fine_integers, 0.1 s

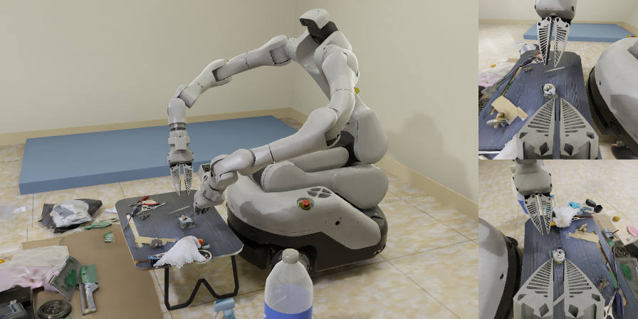R 542 -4 121, 9 51 -86, 99 -17 0, 24. L 513 120 91, 4 -68 -73, -100 -6 0, 10. Base. Camera 959 1651 872, -34 -88 -34, -93 36 0
54235,-436,12143,-20862,-17636,-5807,2395,51296,11981,9134,18374,-17336,7256,984,0,0,0

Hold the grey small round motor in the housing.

54470,-1179,13214,-20919,-17649,-5870,2374,51289,11986,9128,18369,-17351,7240,937,0,-2,3
